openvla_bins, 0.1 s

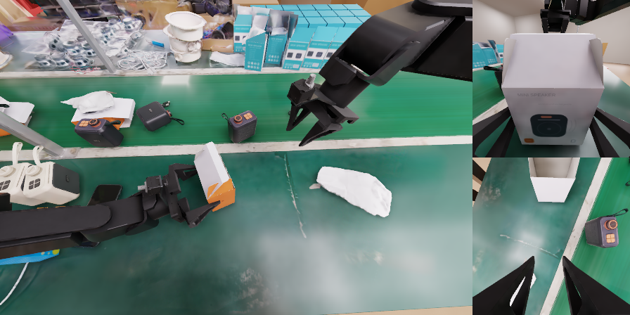R 135 -51 329, -38 60 70, -41 -79 46, 45. L -68 67 369, 91 -34 22, 41 78 -48, 98. Base. Camera 425, 0 -50 -87

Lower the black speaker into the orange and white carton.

128 128 128 128 128 128 117 128 129 129 128 128 128 241 128 128 128
